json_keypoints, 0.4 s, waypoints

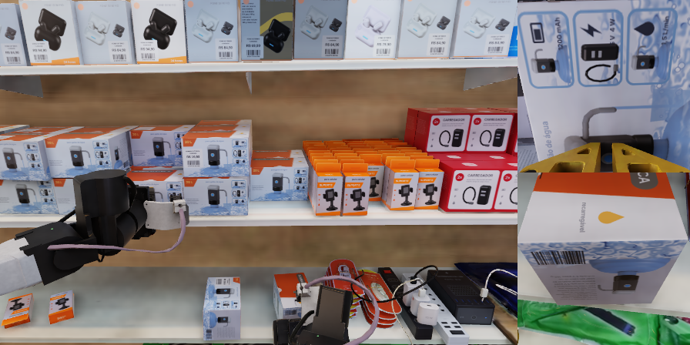R 278 -265 62, 86 10 -51, 11 -99 0, 94. L 325 65 345, 100 -1 -1, -1 2 -100, 5. Camera -321 -173 577, 96 1 -26, 1 -100 0
{"right": {"points": [175.1, -277.0, 122.4, 271.5, -208.7, 61.8, 284.3, -321.9, 61.7]}, "left": {"points": [204.8, 66.9, 345.9, 324.7, 65.3, 332.3, 324.9, 64.9, 356.9]}}

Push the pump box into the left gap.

{"right": {"points": [175.2, -277.1, 122.7, 271.6, -208.7, 62.0, 284.4, -322.0, 61.8]}, "left": {"points": [201.9, 67.7, 347.6, 321.8, 66.3, 334.7, 321.9, 66.1, 359.4]}}
